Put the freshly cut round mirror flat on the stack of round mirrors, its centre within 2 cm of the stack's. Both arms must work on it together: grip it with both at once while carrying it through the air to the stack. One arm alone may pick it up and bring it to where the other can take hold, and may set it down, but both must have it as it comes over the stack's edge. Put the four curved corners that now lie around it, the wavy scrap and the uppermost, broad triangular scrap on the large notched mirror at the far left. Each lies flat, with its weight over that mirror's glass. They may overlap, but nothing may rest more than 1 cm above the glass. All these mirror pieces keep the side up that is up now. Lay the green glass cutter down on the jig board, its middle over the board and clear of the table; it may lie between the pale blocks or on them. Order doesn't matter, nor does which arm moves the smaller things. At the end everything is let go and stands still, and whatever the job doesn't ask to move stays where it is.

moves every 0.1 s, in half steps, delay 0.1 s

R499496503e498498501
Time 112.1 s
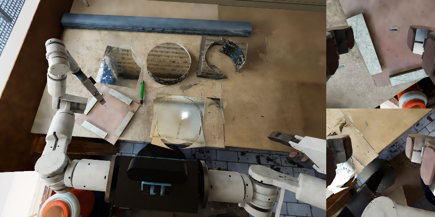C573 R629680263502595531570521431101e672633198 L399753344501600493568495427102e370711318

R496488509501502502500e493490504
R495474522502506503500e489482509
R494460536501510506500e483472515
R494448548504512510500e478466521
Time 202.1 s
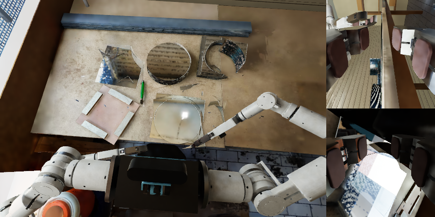C573 R559761275440571464438429465051e671642260 L478775265598499519501600503051e328726193

R491522496495504503500
R499526498e487494517
R500526500e484490517
R502524499
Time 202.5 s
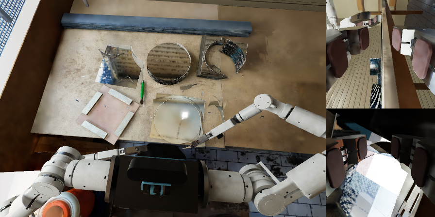C573 R557766274437568463440427468051e671645263 L478775265598499519501600503051e328726193

R513512499500494500500
R525504499501488502500
R520502502500490500500
R520502497500488500500e480492524
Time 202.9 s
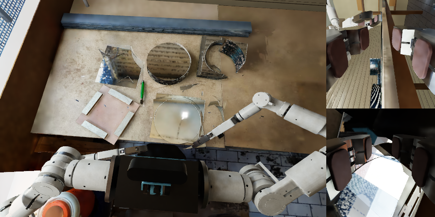C573 R559768274438568460442427465049e670645266 L478775265598499519501600503051e328726193

R525502494500482500500e474492530
R527502495499482498500
R523502495500480500500
R525502494500480500500
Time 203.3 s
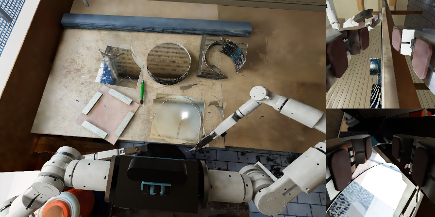C573 R565768273444568452447427458050e666645271 L478775265598499519501600503051e328726193

R524502493500482500500
R522502494500482500500
R525502494500480500500
R522500494500482500500
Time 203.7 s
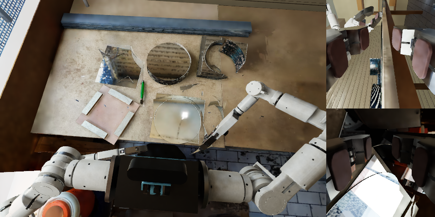C573 R570768272452568445453427451050e662647276 L478775265598499519501600503051e328726193

R522502494500482500500
R525502494500480500500
R522502494500482500500
R518502496500484500500
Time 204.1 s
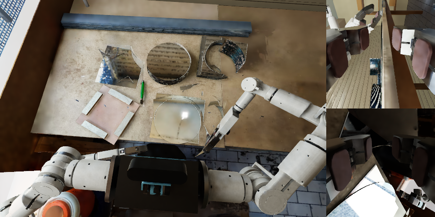C573 R575768270460568438461427445050e658648281 L478775265598499519501600503051e328726193

R518502496500484500500
R510494496500492500500
R500486500
R501476502
